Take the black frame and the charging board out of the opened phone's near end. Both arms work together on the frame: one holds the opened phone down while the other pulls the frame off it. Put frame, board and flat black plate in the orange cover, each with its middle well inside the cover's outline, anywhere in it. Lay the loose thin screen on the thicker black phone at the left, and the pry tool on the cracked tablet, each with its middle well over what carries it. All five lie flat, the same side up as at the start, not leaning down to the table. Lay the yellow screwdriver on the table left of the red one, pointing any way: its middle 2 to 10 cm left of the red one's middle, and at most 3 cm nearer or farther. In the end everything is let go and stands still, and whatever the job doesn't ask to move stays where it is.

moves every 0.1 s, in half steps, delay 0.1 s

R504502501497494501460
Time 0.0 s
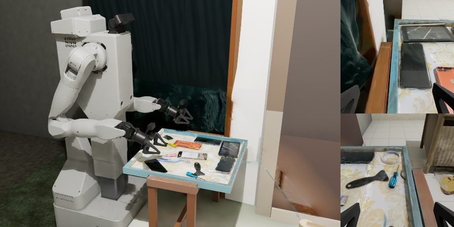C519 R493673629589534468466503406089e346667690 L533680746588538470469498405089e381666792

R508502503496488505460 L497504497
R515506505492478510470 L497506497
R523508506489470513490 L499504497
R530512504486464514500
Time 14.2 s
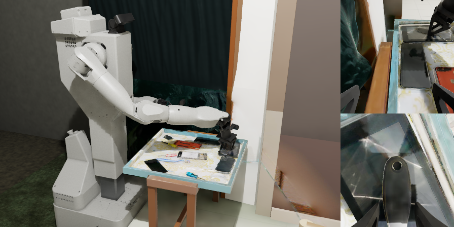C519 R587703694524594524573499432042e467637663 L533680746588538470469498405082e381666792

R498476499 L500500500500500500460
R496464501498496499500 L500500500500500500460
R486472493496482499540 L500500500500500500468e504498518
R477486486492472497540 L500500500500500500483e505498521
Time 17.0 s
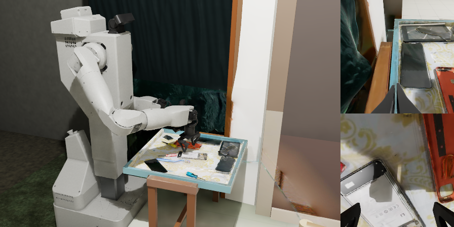C519 R526698684499599510560493579088e442633611 L533680747588538470469498405003e382666796

R470496488494476498500
R476496490496478499500
R475496491495474496500
R475496491495476496500
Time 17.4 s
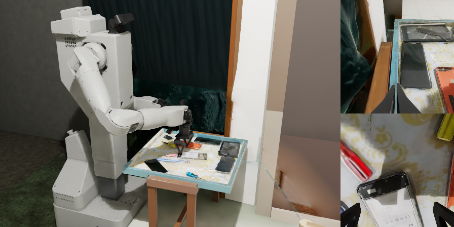C519 R519698682498600506544495590088e439631607 L533680747588538470469498405003e382666796

R477502492494474498500
R484506492494470498500
R491502497497476497500
R498506499499486497500
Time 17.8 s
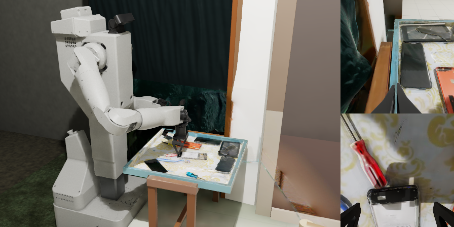C519 R514699681499600502526499597088e438630605 L533680747588538470469498405003e382666796

R501510496497490497500
R501514498496490499500
R500510500498492499500
R501508503
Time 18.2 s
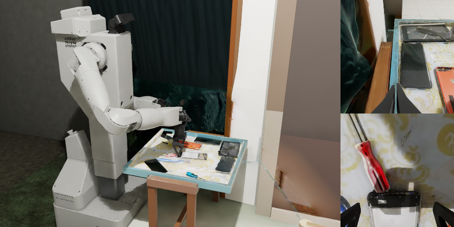C519 R513701680500600500518500598088e438630604 L533680747588538470469498405003e382666796

R504508499
R503506499
R502504501
hold
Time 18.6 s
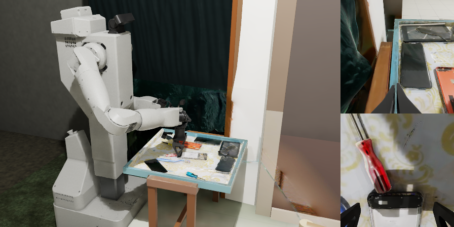C519 R514702680500600500518500598088e438630605 L533680747588538470469498405003e382666796

hold
L501500498e502500501
L504502489500504500500e507504498
L509504475500510500500e515508495
L515510458499516497500e524512492
L521510446499520496500e534516487
L524512437499522497500e543518486
L527510429499526497500e550520484
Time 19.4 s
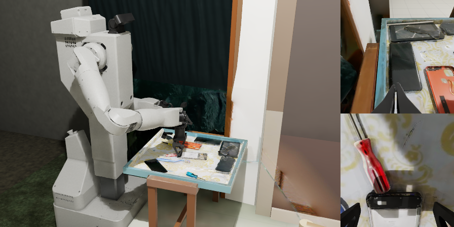C519 R514702680500600500517500598088e438630605 L535683738584538461458497409003e386668795

L528510421499530496500e556520479
L527512418501532496500e561520477
L524516413501534496500e566520476
L524516409503538497500e570518476
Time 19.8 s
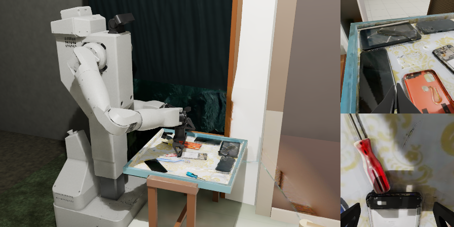C519 R514702680500600500517500598088e438630605 L538686723574537444440498420003e396672791

L521516410503538497500e575518473
L520514414504538499500e577514474
L515514414504540499500e579512473
L511516419506540500500e579508473
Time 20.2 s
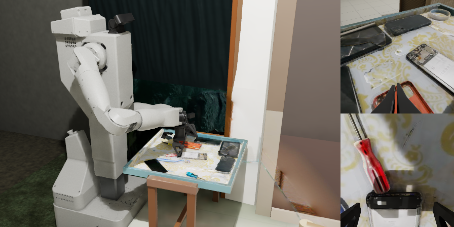C519 R514702680500600500517500598088e438630605 L540690705555539426420499440003e410675786

L511514427508540501500e579506473
L506514434508538501500e577502474
L508512441508536501500e574500475
L505514451510536501500e573498475
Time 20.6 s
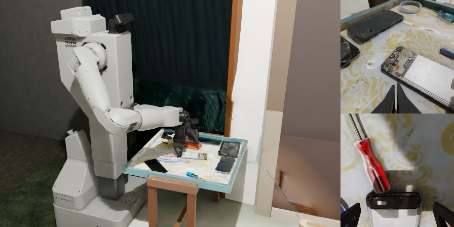C519 R514702680500600500517500598088e438630605 L540694691532544416407500464003e424676781

L504514459511534504500e568496475
L504510465509530503500e563494478
L504506472509526503500e558492480
L502506477510524501500e550492484
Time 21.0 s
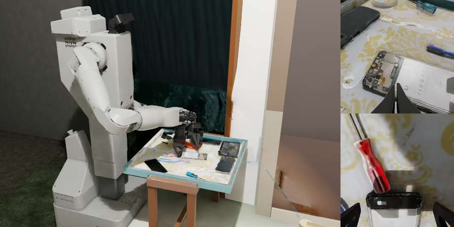C519 R514702680500600500517500598088e438630605 L539698683511550414401498486003e436675777

L503506484510520501500e543492486
L504504489508516503500e536494487
L503502492506512502500e527494490
L501502496502508501500e517496495
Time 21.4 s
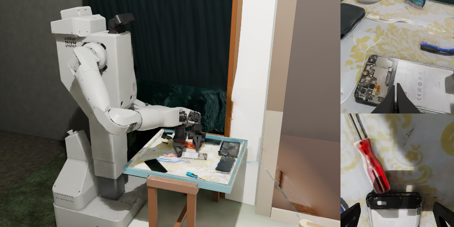C519 R514702680500600500517500598088e438630605 L539699680499555416400496499003e443674775

Le507498498
hold
hold
hold
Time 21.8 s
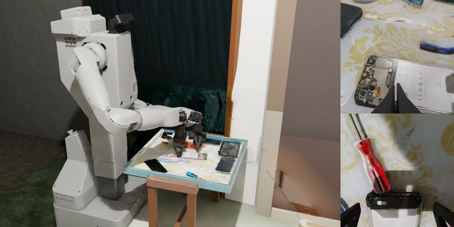C519 R514702680500600500517500598088e438630605 L539699679497555417400496501003e444673774

hold
R500502500
R501504498
R499508497
R499512496
R499512496
R501512496500502500500
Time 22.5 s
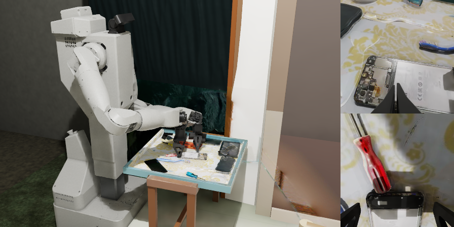C519 R515703679501600500517500598088e438630605 L539699679497555417400496501003e444673774

R501512498
R498514499
R497516501
R497516501
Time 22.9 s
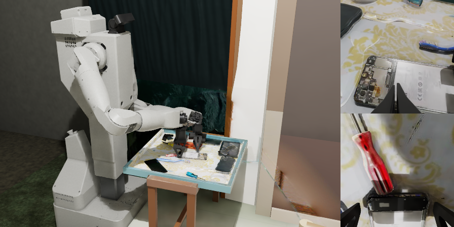C519 R515705679501600500518500598088e438630605 L539699679497555417400496501003e444673774

R497514501
R497514501
R497518501
R500500500
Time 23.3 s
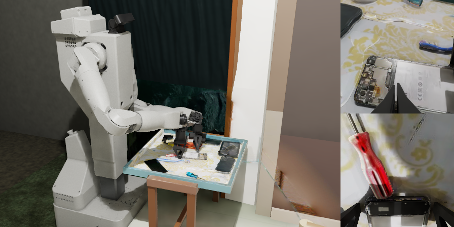C519 R515706679501600499518500598088e437631605 L539699679497555417400496501003e444673774

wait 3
R500496500500500500500 L498504499
R500492500 L496506501
R500492500 L493506502
R498496499 L489506502
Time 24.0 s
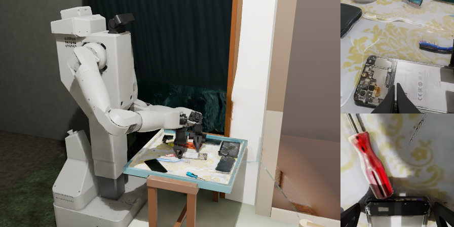C519 R515706679501600499518501598088e438631606 L539699679497555417400496501003e444673774

R497498501 L491512501
L493522502
L494526506
L492528510
L490530511
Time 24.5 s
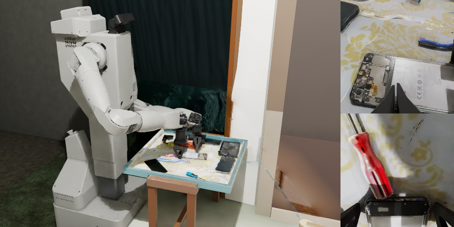C519 R515706679501600499518500598088e438631606 L538702680496555417400497502003e444674774

L492530512
L491530514
Re507492498 L492528512
Re507490498 L491532514506498502500
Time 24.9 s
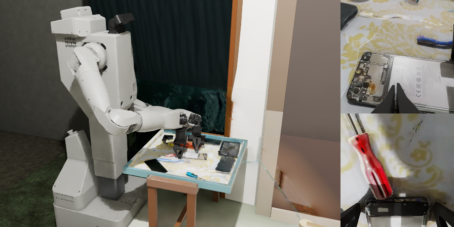C519 R515706679501600499518500598088e438631605 L538702680496553415400498503003e443674775

L490538518506498502500
L491542520506498502500
L488546521507498505500
L488546521509498505500
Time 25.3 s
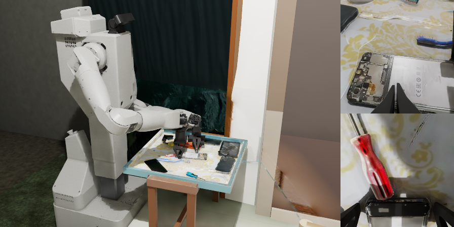C519 R515706679501600499517501599088e438630605 L538702680497551414400500504003e443674775

L489544519509496503500
L489544519511496504500
L489546519511496504500
L488546521511498504500
L488544521511498504500
L489544519511498504500
L491544520511496504500
R500496500498500499495 L488546521511496504500
R500492500498500499495 L489546519511498504500
R500492500500500500495 L489544519511498504500
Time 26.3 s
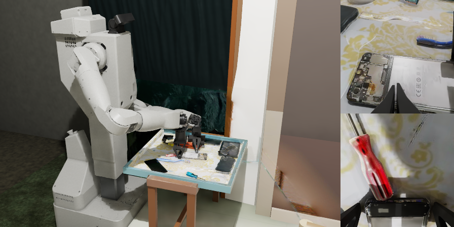C519 R515706679501600499517501598085e438630605 L538702680497551414400500504003e443674775

R500494500 L490544522511496504500
R501496498 L489544519511498504500
R501496498 L489544519511498504500
R501496498 L489546519511498504500
L489544519511496504500
L491544520511496504500
L489546519511498504500
L489544519511498504500
R505498498 L491544520511496504500
R512498496 L491544520511498504500
R515496493 L489544519511498504500
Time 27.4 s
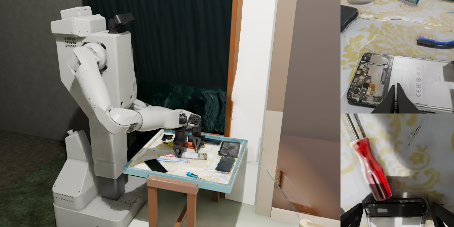C519 R514705679501600499517501598083e438630605 L538702680497551414400500504003e443674775

R512496496 L489544519511496504500
R508500496500500500494 L489544519511498504500
R504500501500500500494 L491544520511498504500
R502502501499500502488 L491544520511496504500
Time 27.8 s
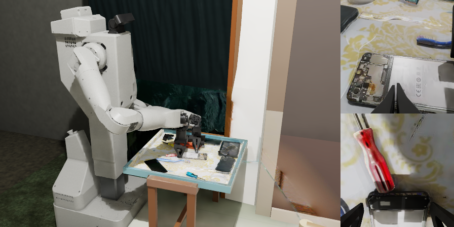C519 R516705679501600499517500598078e439629605 L538702680497551414400500504003e443674775

R501502496497500501488 L489544519511496504500
R501502496498500499488 L489544519511498504500
R501502496498500499494 L489544519511498504500
R501502496498500499494 L489544519511498504500
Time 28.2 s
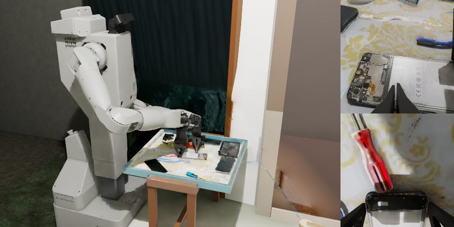C519 R516705679500600500517500598075e439629605 L538702680497551414400499504003e443674775

R501502498498500499494 L489544519511496504500
R501500496498500499504 L488546521511498504500
L489546519511498504500
L491544520511498504500
L491544520511498504500
L489544519511498504500
L489544519511496504500
L489544519511498504500
R500500500500500500514 L489544519511498504500
R500500500500500500506 L489544519511498504500
